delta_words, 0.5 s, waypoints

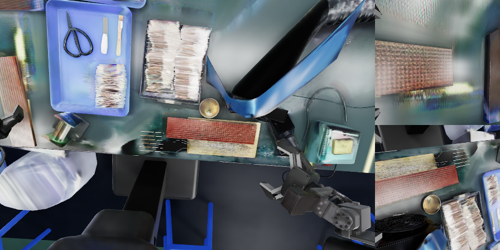R 223 564 -254, -51 84 18, 33 0 94, 104. L -614 754 -124, -3 77 64, 100 1 3, 104. Camera 797, 1 97 -25, 100 -1 0

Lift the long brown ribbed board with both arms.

R right 0 tipaway 0 open 1 L right 7 down 34 away 3 tipaway 0 open 1
